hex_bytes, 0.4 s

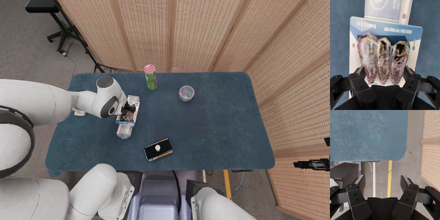R 542 550 1, 0 100 0, 100 0 -1, 64. L -255 791 324, 1 100 0, -100 1 5, 67. Camera 854, -1 92 39, 100 1 0

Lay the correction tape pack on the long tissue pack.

8008008008008008004197F37F980C8118097FC000
